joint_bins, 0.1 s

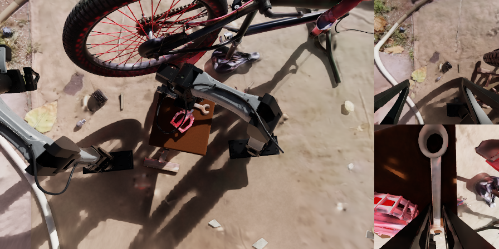R joints 54 103 91 -79 0 -9, 191 -45 250, -1 -1 -100, 89 -45 -1, 23. L joints 40 89 111 -88 18 37, 276 473 424, 50 1 -87, -2 -100 -2, 98. Camera -46 -21 1158, 16 -2 -99, -10 -100 0

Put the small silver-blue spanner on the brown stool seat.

128 126 126 130 128 128 74 128 128 128 128 128 128 255
